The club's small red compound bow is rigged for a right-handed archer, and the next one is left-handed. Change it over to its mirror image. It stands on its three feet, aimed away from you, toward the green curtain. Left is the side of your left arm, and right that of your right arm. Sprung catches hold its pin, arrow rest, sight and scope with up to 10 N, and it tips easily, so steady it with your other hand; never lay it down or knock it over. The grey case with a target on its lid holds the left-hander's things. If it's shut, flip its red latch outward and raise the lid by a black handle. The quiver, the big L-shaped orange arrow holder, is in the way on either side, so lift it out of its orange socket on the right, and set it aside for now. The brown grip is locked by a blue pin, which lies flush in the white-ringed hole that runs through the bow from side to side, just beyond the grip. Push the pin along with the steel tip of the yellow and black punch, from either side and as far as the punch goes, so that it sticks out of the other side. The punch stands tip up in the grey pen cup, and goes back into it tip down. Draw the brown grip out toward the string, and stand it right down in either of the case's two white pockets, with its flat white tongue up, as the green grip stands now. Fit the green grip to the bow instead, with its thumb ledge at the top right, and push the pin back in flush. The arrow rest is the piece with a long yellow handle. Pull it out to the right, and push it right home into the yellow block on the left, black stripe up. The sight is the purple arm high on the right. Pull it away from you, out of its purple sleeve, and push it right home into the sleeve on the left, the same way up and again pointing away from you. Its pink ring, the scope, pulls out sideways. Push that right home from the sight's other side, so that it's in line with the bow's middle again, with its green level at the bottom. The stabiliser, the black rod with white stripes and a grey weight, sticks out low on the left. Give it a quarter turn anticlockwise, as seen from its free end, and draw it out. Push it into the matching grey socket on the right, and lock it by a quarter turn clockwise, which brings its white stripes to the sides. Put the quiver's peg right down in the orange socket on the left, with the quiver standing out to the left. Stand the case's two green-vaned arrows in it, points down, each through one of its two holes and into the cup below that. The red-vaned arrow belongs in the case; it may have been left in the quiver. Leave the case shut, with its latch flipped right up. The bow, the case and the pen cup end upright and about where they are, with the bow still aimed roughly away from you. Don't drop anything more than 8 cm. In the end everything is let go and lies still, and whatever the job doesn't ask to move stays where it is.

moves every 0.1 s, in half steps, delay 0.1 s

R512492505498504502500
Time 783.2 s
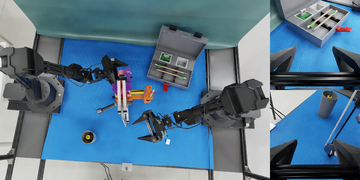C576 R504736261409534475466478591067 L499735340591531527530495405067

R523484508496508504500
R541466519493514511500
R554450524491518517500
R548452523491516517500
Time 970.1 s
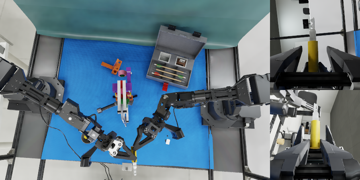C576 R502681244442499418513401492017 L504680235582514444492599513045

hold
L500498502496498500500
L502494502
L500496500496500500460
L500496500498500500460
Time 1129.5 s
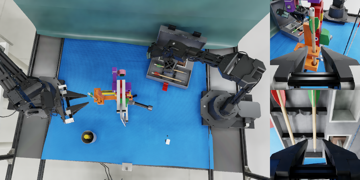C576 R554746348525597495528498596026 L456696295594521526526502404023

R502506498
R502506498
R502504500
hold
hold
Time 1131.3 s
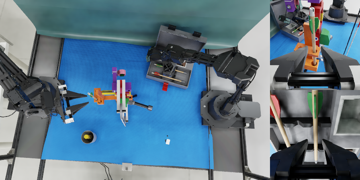C576 R555756347525597494528499596026 L456696295594521526526502404023

R500504502
R500504502
R502504502
R502504504500500502474
R500504502500500502474
R500502502500500500487
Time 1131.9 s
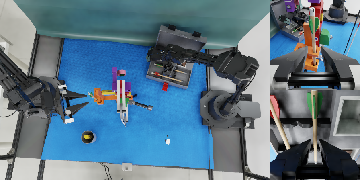C576 R555756348525597494529499596009 L456696295594521526526502404023

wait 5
R500490500
R500482500
R498466502
R496452502
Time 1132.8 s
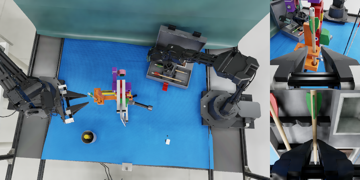C576 R556756347526596493529499596005 L456696295594521526526502404023

R490446505502500506496
R488448507504498506496
R486462507504498506496
R486472507504498506496
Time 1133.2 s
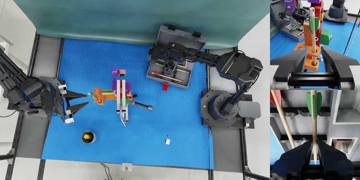C576 R556751347527596492529500596005 L456696295594521526526502404023

R486480507504498506496
R486480507505498508496
R486480507504498506496
R486480507504498506496
R490486505
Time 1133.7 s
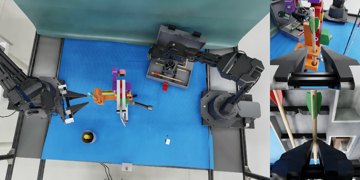C576 R556749347526596493529499596005 L456696295594521526526502404023

R492492503
R496496500
hold
hold
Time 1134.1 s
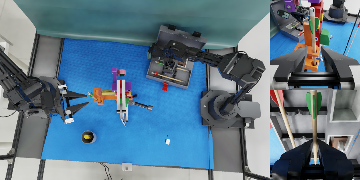C576 R555748348525597494529499596005 L456696295594521526526502404023

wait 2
R490484499500498504496 L496496506500498498500
R482470499498496506496 L491494513500496496500
R464452497497490516496 L485488521498496494500
R451444494498486524496 L482482527495494492500
R455454493498490522496 L484486525496496494500
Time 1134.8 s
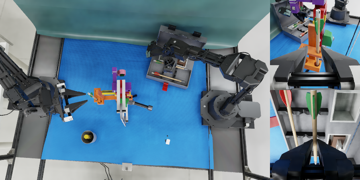C576 R551742348519598494525501597005 L454695298594519528529500404023

R453454491498490522496 L488482529495494492500
R449448492498486526496 L489478535495492490500
R451450492498486524496 L491478535495492490500
R449448492498488526496 L497474538495490490519
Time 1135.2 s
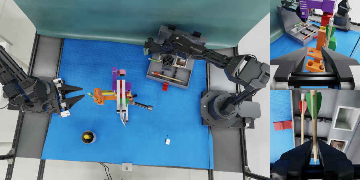C576 R543733347505600494517505598005 L452691303594515530531495405023

R443444492496486528496 L505470542495488490519
R447448494498488526496 L507470538497488490510
R447446492498488526496 L513466535497488488500
R443444492496486528496 L518458533495490486500
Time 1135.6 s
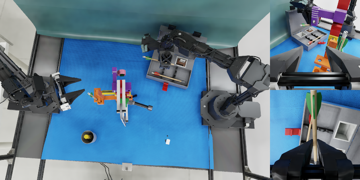C576 R535724346491599493508508599005 L452687309593511536537491407041

R449448492498486526496 L518460529495492488500
R447444492498486526496 L522456528495494488500
R443440490496486528496 L526454526495494488500
R447446492496488526496 L524458526497494490500
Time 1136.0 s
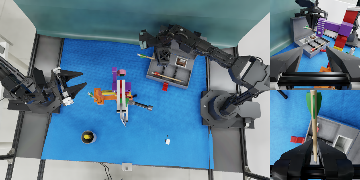C576 R527714345476597490497510599005 L455682315592506540540488409041

R445446492496488526496 L528458526499496490500
R441442492496486530496 L532458526499498492500
R447452492496486526496 L530462524501498492500
R445454492494488525496 L530462524502498494500
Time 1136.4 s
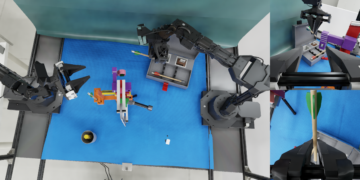C576 R518703343461591487486509599005 L459676320591502542542486410041

R441452492494486527496 L534460526504500494500
R445458494494488525496 L532462524504500494500
R443458494494486525496 L532464528506498496500
R439454492494486527496 L536462525508498495500
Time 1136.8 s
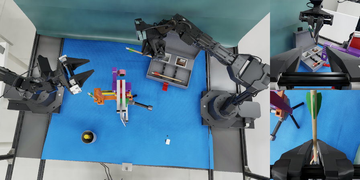C576 R510693342449584482477507597005 L463671324591499542542488410041

R445458494494488525496 L534466526506498498500
R443456492494486525496 L534466528508498497500
R439452492494484527496 L536466529510498499500
R445456492494486525496 L534470530508496499500
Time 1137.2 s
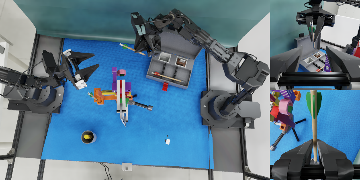C576 R502684341439575476467504594005 L469667328590496542542493410041

R445454492492486527496 L536470531508496499500
R439452490492484529496 L539470533510494499500
R447456492494488525496 L534472532510494499500
R451462494493488521496 L530474528508494499500
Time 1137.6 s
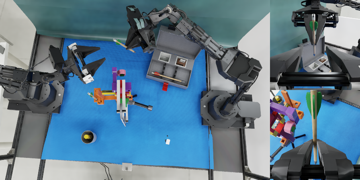C576 R493674340430564469459499591005 L475664333590495544544501410041

R455466493493488519496 L528476524506494500500
R468480494495492514496 L519480519504494498500
R482492495495496508496 L521482518
R488502497 L526482520
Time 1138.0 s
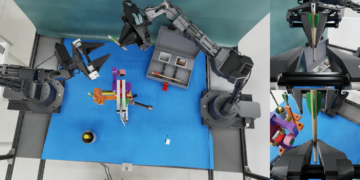C576 R488669339426557464454496589005 L479662336589494546546505412041

R490506499 L519484517
R490506501 L517484517
R492506499 L519484515
R494504498 L519484515
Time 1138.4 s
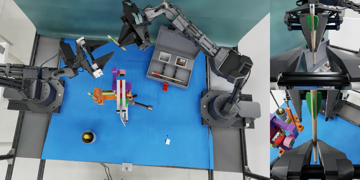C576 R487668339426556463453496588005 L482662338588494546547506412041

R496502500 L517484515
R498504500 L513484513
L513484513
L513484513
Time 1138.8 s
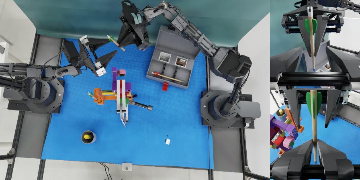C576 R487669339426555463453497588005 L485662339588494546547506412041

L513484513
L507484512
L503484510
L501484508
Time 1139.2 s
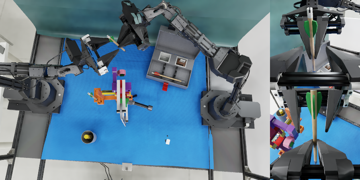C576 R487669339426555463453497588005 L487662340588494546547506412041

L501486508
L503484508
L501484508
L500488506
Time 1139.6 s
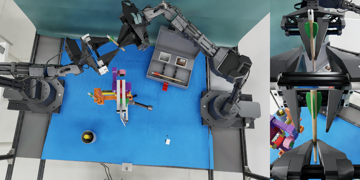C576 R486669339425555463453497588005 L487661340588493547547506412041

L500494502
L500496502
hold
hold
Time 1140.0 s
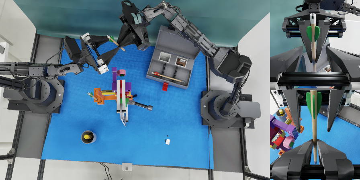C576 R486669339425555463453497588005 L487660341588493547547504412041

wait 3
L502500500
L502498502500502502500
L500498502500502502460
L500498502502500502460
L498496500502500500473
L498498500502500500492
